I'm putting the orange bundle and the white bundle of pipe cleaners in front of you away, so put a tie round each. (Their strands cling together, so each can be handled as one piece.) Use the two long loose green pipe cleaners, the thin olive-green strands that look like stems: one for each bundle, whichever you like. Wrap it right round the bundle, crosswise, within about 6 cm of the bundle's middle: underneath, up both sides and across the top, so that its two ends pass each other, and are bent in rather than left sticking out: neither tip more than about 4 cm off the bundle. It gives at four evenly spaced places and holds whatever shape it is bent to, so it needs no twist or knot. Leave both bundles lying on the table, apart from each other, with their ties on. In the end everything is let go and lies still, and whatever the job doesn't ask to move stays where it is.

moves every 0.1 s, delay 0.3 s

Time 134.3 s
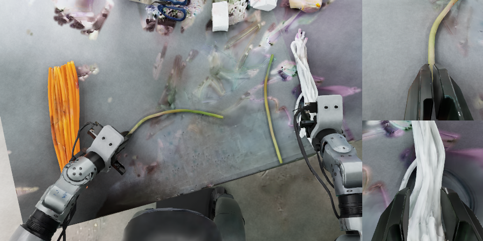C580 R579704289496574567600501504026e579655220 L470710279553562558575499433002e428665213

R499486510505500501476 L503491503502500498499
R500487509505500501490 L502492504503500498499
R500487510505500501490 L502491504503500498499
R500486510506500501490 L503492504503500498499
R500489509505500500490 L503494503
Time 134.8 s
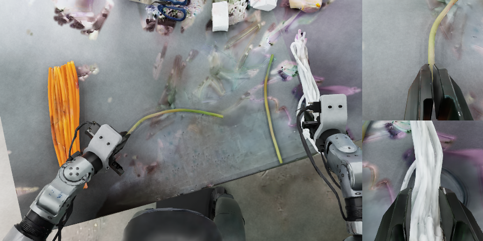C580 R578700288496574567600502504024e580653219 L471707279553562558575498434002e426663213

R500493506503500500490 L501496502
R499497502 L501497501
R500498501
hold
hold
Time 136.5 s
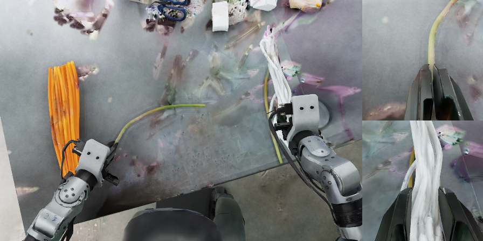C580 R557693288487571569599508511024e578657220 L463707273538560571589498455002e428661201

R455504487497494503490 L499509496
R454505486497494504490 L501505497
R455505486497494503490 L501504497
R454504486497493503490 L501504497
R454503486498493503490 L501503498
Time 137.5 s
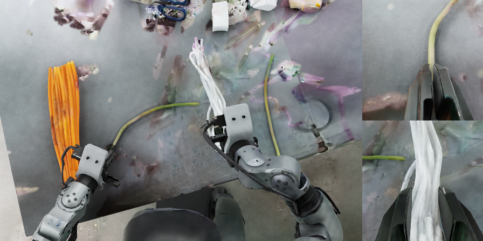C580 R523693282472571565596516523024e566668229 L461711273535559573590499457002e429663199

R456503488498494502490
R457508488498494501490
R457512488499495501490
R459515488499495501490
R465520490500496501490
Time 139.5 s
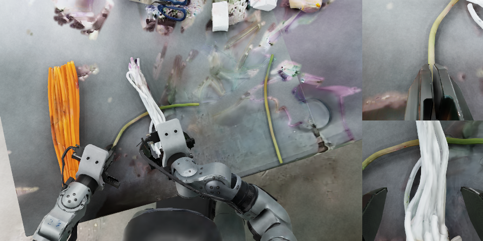C580 R490704274461571558591523534075e546677232 L461711273535559572590499457002e429663199

R501501493502499496500
R503503487504498493500
R505504484505498492500
R504503487505499493500
R504503491504499493500
R503504493504499493500
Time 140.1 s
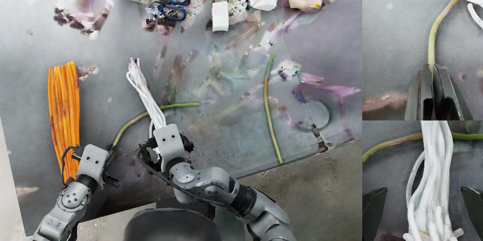C580 R490705272463571559592518536075e545678231 L461711273535559572590499457002e429663199

R503505493504498493500
R502505492503499494500
R503505492503499494500
R502505493503499495500
R502503495502499496500
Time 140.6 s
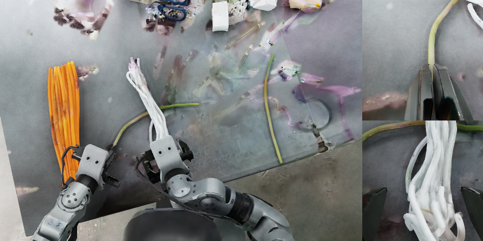C580 R491706268469571563592506539075e545679228 L461711273535559572590499457002e429663199

R501502498
R501502499500500499460
R500501499500500500460
R500502499500500500460
R501501499500500500460
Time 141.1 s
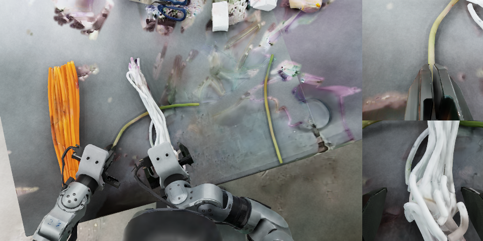C580 R492707266471571565592501540069e545679228 L461711273535559572590499457002e429663199

R501501499500500500460
R501501499500500500460
R500501499500500500460
hold
hold
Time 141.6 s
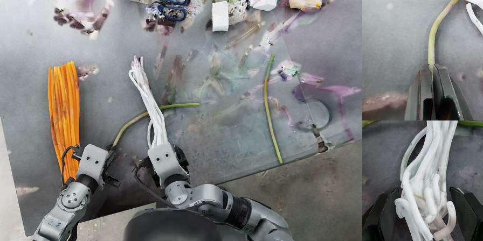C580 R492707266471570565592500540051e545679227 L461711273535559573590499457002e429663199

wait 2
R497500499
R494500497
R494502497498500499490 L500501500
R496503498
R498506499497500498490 L500498500492499503499
R499508499496500498490 L500495500484499507499
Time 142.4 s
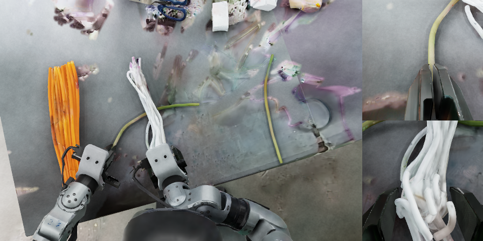C580 R490707265471570565592501540051e544679227 L461711273535559573590499457002e429663200

R500508499496500498490 L501492500478500509499
R501507498496499498490 L502493497476500509499
R502507498497499498490 L502495495475500508499
R502506497497499498490 L502496494474500509499
R502506497 L500500492481500505499
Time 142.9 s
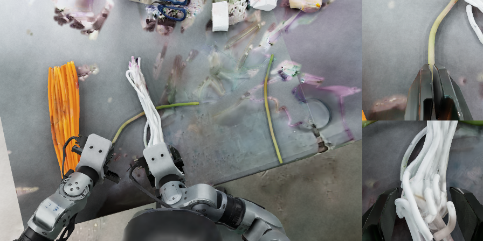C580 R489707266472571564592501539051e542679227 L461708274528573562591501458002e427662208

R502506497 L500505488487501502499
R502506497 L498505491495500501514
R502506497 L497501498498500501509
R502506497 L498500500499500501505
R501505497
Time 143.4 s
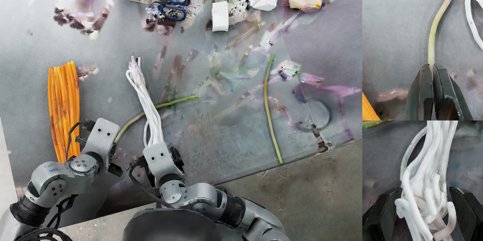C580 R489707266472572564592501539051e542679228 L462707273521588543590499457003e426662222

R501505497 L499499502
R501505497
R501505497 L499499501508500496500
R501505497 L500500500516500493500
R501505497 L498496506524499492500
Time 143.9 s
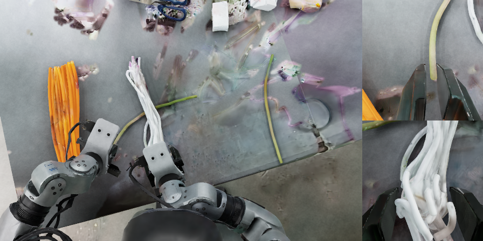C580 R489708266472572564592501539051e542679228 L461707272521589542590499457011e426662221

R501505497 L500489513529500492500
R501505497 L499489512529501492500
R501504497 L500490510528501492500
R501505497 L501492507527502492500
R501505497 L501495503525502492500
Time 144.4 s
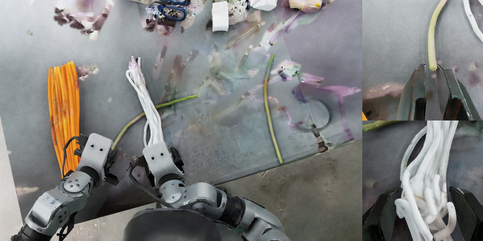C580 R489708266472572564592501539051e542679228 L461709271530575559591496459011e428663206

R502505498 L502496501517502495500
R502505497 L502498499508502498500
R501505497 L503499498502502500490
R502505497 L503501497500501500490
R502505497 L503501497
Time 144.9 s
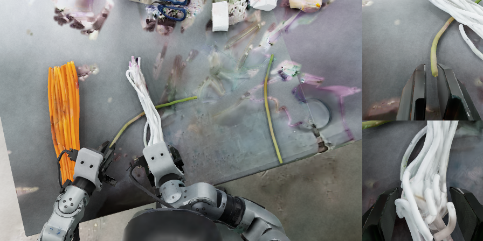C580 R489708266472572564592501539051e542679228 L461706274537547580591499458011e433665194

R502505497 L502501497
R502505497 L502501497
R502505497 L502500498
R502505497 L501494501494504503499
R502505497 L500487503488508506499
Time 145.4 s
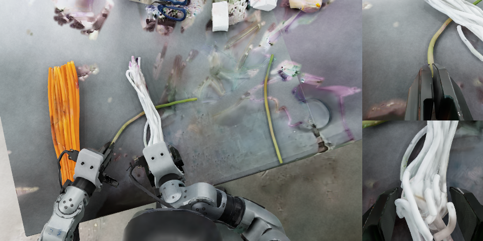C580 R489708266472572564592501539051e542679228 L461706274538547580591499458002e433665195

R502505497 L500482506483511508499
R502505497 L500480507482511508499
R502505497 L502481507482511509499
R502505497 L503483506482510509499
R502505497 L503489503488506505499
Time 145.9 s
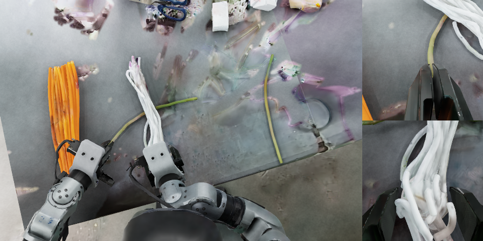C580 R489708266472572564592501539051e542679228 L461703275541561568585501448002e427660201

R502505497 L503493501488505505499
R502505497 L502495502489505506499
R502505497 L502492505489506507499
R502505497 L501497501492503504499
R502505497 L501498501493502503499
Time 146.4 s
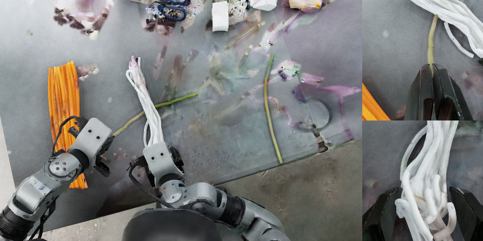C580 R489708266472572564592501539051e542679228 L463697277540578548577500436002e422653218

R502505497 L501496503494502504499
R502505497 L500494505494503505499
R502505497 L501494506494503505499
R502505497 L501495505494503505499
R502505497 L501496504495501503499
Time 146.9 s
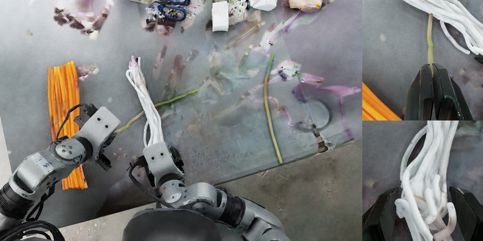C580 R489708266472572564592501539051e542679228 L465694278536586536571500429002e423650230

R502505497 L500497503e500491506
R502505497 L500497502e498491501
R502505497 L499495504
R502505497 L500495505
R502505497 L499494506502499499499
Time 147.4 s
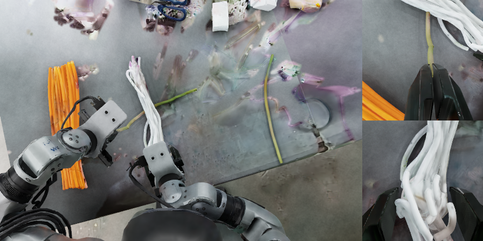C580 R489708266472572564592501539051e542679228 L465694278532590528568499427002e425648236

R502505497 L499494506
R502505497 L500496505
R502505497 L500497503
R502505497 L500499502
R502505497
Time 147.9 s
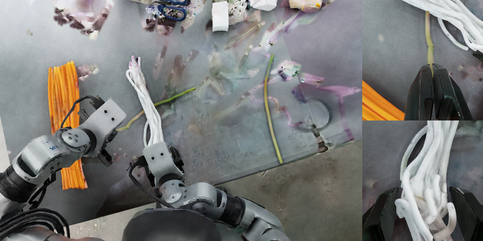C580 R489708266472572564592501539051e542679228 L465693279533590529568499427002e425647236

R502505497
R502505498
R502505498
R502505497 L507492506501504499509
R502505497 L513485513502507498500
R502505497 L519485516501510498500
R502505497 L518491514499510499500
R502505497 L520497513498510500500e512492522
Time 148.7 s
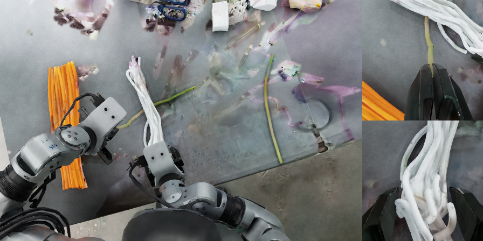C580 R489708266472572563592501539051e542679228 L467691281535589530566499425002e425646237

R502505497 L521500513499510500500e513492521
R502505497 L524508512499510500500
R502505497 L525515511499510499500
R502505497 L522521510499509500500
R502505497 L521522511500509500500
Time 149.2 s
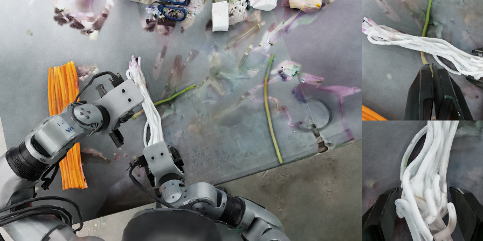C580 R489708266472572564592501539051e542679228 L479685289544586526552499415002e431645248

R502505497 L520524510501509500500
R502505497 L520524508502509499500
R502505497 L515525506502506499500
R502505497 L512526505502503499500
R502505497 L506526503
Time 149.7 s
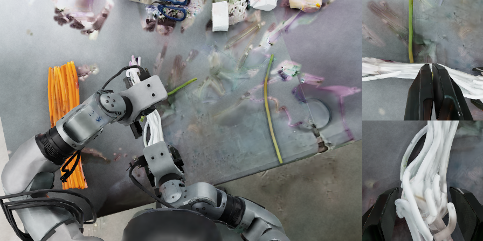C580 R489708266472572564592501539051e542679228 L488693292548585519542497409002e437648253

R502505497 L504525502501501499500
R502505497 L501517501
R502505497 L500511499
R502505497 L499506498499500502514
R502505497 L499505497499500502512
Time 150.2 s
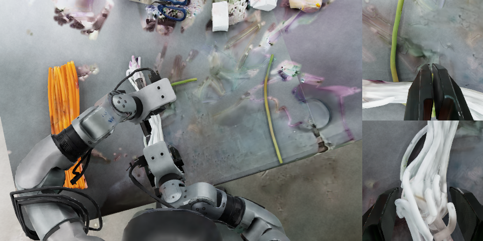C580 R489708266472572563592501539051e542679228 L492702294553583519538498408002e440653253

R502505497 L499504497499500502507
R502505497 L500504497
R502505497 L500503498
R502505497 L501501498
R502505497 L503488500499505503500
